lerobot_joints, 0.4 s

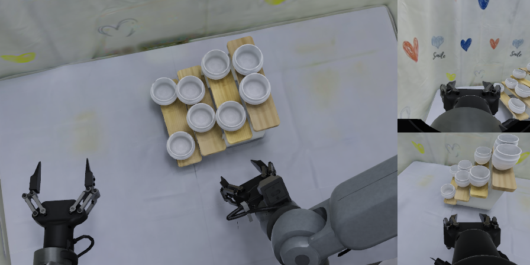R joints 21 42 -108 132 101 16 61, 348 -120 97, 56 16 -81, 28 -96 0, 72. L joints 99 -65 -30 -130 -18 15 -7, 411 205 229, 95 -16 -26, -16 -99 1, 88. Camera 159 7 1227, 25 -6 -97, -22 -97 0
{"right_j1.pos": 20.9, "right_j2.pos": 42.5, "right_j3.pos": -107.9, "right_j4.pos": 131.7, "right_j5.pos": 101.2, "right_j6.pos": 15.9, "right_j7.pos": 61.3, "right_grip.pos": 81, "left_j1.pos": 99.1, "left_j2.pos": -65.5, "left_j3.pos": -29.8, "left_j4.pos": -130.1, "left_j5.pos": -18.3, "left_j6.pos": 14.8, "left_j7.pos": -7.3, "left_grip.pos": 99}

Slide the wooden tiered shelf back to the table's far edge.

{"right_j1.pos": 15.5, "right_j2.pos": 57.4, "right_j3.pos": -97.8, "right_j4.pos": 127.8, "right_j5.pos": 110.3, "right_j6.pos": 23.6, "right_j7.pos": 74.3, "right_grip.pos": 82, "left_j1.pos": 99.1, "left_j2.pos": -65.5, "left_j3.pos": -29.8, "left_j4.pos": -130.1, "left_j5.pos": -18.3, "left_j6.pos": 14.8, "left_j7.pos": -7.3, "left_grip.pos": 99}
